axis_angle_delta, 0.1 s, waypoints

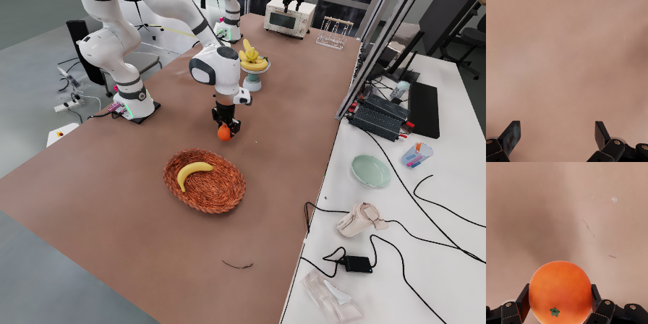R 520 -519 102, 1 0 -100, 98 -22 1, 68. L 469 421 309, -1 0 -100, -54 -84 1, 87. Camera 837 -1081 768, -21 54 -81, 90 44 6

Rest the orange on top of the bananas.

right position: 2.0 3.6 1.2; rotation: -0.09 0.89 0.44 0.4; gripper: 5.0
left position: -0.1 0.1 0.0; rotation: 0.95 0.29 -0.12 0.1; gripper: 8.7
